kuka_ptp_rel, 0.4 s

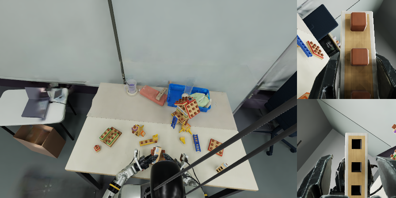R joints 16 -22 10 -27 80 24 41, 207 -34 176, 51 74 43, 62 3 -79, 49. L joints 8 38 -14 -30 -89 25 -32, 209 16 175, 44 -85 29, -60 -4 80, 32. Camera -103 78 1016, 66 -1 -75, 2 -100 3

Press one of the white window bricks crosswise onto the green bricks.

R: PTP_REL {A1 0.17, A2 -0.07, A3 -0.09, A4 0.01, A5 -0.01, A6 0.04, A7 0.22}
R: GRIP(49.2)
L: PTP_REL {A1 6.51, A2 6.14, A3 12.44, A4 -11.02, A5 -1.97, A6 -3.94, A7 10.98}
L: GRIP(0.0)
